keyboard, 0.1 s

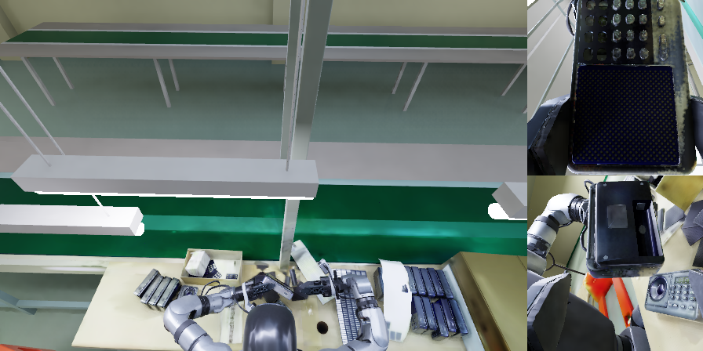R 140 916 340, -99 15 -3, 12 86 49, 80. L 36 918 356, 96 -20 20, 8 87 48, 70. Camera 1073, 0 72 69, 100 0 0

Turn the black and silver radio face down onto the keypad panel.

R> a2 w1 L> x40
